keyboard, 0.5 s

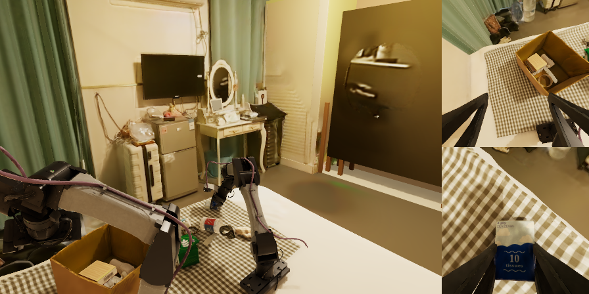R -44 749 1249, -55 83 7, 14 1 99, 45. L -414 410 530, -40 76 51, 86 13 49, 89. Camera 772, 0 32 95, 100 0 0

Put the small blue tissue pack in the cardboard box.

R> r3 s1 x4
